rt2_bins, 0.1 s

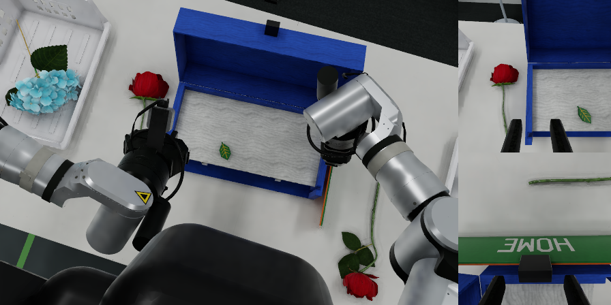R 437 -174 131, 2 -21 -98, -100 -9 0, 64. L 320 177 220, 70 7 -71, 9 -100 -1, 31. Camera 168 -9 1071, 19 6 -98, 30 -95 0

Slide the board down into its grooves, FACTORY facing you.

0 128 127 125 128 128 128 75 128 128 128 128 128 128 170
